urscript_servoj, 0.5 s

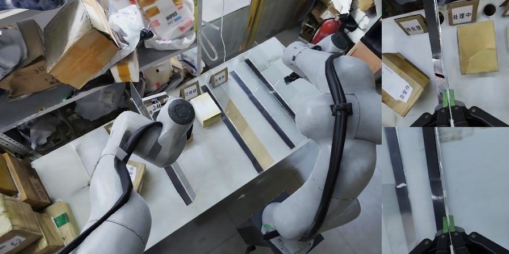R joints -16 20 -28 -119 33 142 -63, 463 -717 131, 23 2 -97, -6 -100 -3, 4. L joints 9 9 -51 -115 31 128 -54, 504 -53 266, 32 10 -94, -5 -99 -13, 4. Camera 151 44 1106, 34 -23 -91, -55 -84 0
servoj([-0.2871, 0.3451, -0.4948, -2.0826, 0.5695, 2.4806, -1.0926]) # right
rq_move(245) # right
servoj([0.1575, 0.1552, -0.8986, -2.0157, 0.5402, 2.2257, -0.9409]) # left
rq_move(243) # left

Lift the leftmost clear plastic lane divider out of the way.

servoj([-0.3090, 0.3785, -0.4654, -2.0870, 0.6209, 2.5185, -1.1339]) # right
rq_move(255) # right
servoj([0.1625, 0.1432, -0.9030, -2.0092, 0.5197, 2.2115, -0.9220]) # left
rq_move(255) # left
